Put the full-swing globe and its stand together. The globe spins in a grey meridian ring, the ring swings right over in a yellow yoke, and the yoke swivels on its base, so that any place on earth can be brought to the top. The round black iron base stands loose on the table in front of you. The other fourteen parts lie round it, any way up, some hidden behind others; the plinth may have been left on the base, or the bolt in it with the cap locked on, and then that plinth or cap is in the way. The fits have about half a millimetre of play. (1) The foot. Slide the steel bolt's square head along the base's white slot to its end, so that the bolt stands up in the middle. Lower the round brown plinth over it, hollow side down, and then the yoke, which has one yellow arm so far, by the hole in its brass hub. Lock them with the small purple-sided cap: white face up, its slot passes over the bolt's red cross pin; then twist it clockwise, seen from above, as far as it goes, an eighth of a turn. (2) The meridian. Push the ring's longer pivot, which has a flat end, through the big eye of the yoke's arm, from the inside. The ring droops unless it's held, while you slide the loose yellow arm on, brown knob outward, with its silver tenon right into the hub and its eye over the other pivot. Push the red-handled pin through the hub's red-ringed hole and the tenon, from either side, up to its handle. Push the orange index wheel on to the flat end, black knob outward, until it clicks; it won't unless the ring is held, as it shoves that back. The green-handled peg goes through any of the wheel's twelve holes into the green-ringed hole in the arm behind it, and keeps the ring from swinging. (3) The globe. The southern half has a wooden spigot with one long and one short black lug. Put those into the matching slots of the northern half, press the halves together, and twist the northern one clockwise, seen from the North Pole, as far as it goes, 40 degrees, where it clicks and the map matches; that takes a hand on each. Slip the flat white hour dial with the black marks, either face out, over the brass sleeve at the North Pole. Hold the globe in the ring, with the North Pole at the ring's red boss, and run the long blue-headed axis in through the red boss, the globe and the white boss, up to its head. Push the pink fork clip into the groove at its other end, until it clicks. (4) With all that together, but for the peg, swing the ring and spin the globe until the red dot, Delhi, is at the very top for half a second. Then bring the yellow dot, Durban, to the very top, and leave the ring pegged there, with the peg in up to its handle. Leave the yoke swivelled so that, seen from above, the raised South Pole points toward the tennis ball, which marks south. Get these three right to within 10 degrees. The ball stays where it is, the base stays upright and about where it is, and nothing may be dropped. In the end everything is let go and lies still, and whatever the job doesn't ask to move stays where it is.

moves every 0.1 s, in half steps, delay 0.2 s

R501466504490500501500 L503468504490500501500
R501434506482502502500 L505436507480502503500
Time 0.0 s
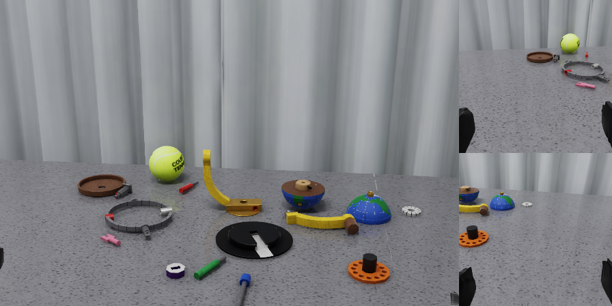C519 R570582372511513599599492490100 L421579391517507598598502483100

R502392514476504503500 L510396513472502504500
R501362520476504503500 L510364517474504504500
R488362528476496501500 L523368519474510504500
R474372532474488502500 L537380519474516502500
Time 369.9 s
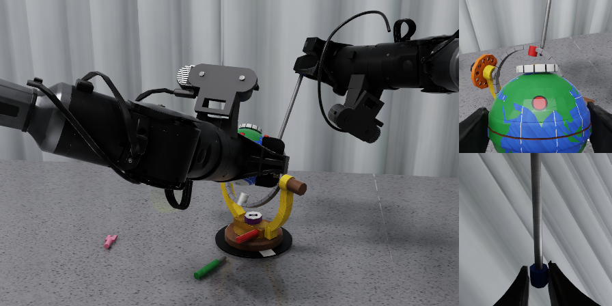C519 R526535458443515581425450456013 L504560416534535587593502462073

R499468490506500501490
R497486496
hold
hold
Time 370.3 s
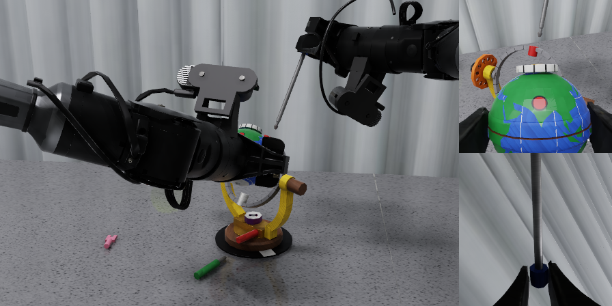C519 R526527456443509582426452454013 L504560416534535587593502462073

hold
hold
hold
hold
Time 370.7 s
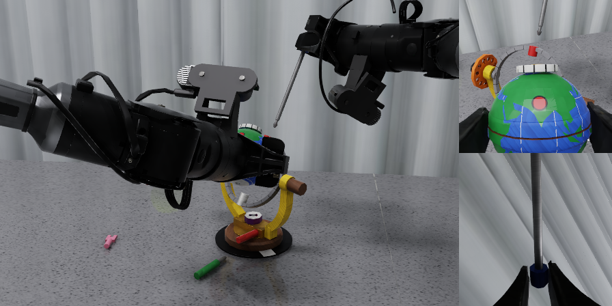C519 R526527456443509582426451454013 L504560416534535587593502462073

hold
R498506500 L493518509493510507490
R498510498500500502490 L484536518486520514490
R496514499501500504490 L481544523482530515490
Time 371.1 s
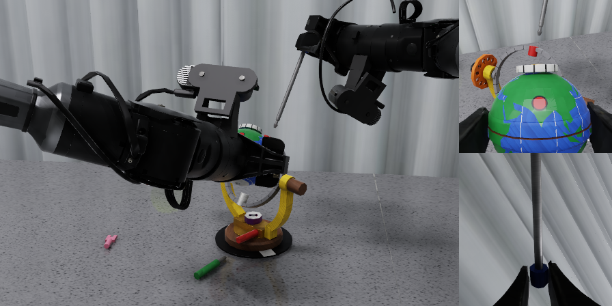C519 R526527456443509582426452454013 L504560417535535587592502462073

R495516497 L481544521480534513490
R497510496 L486528514484538504490
R497504496 L489512510490542497490
R497500496 L493490505496540488490
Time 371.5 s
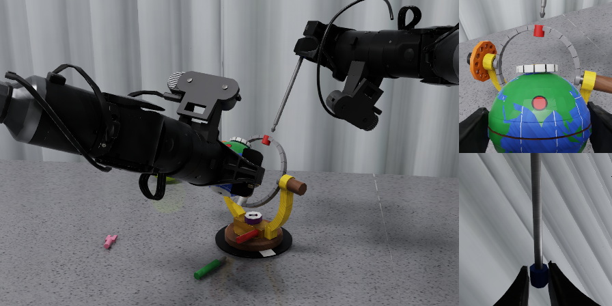C519 R526529456444508582426451454013 L498566421543545578586507449073

R497500494 L498476498502538482490
R497500494 L503472495501530480490
R497500494 L509472489501524480490
R497500496 L513474488500520482490
